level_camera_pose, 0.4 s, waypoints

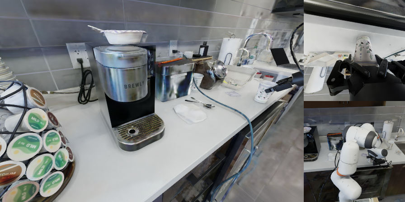R 684 290 656, -49 68 55, -74 0 -67, 88. Camera 370, 0 50 87, 100 -1 0
R671572414451568555426500433088

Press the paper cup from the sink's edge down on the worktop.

R674572409451568554426500432088
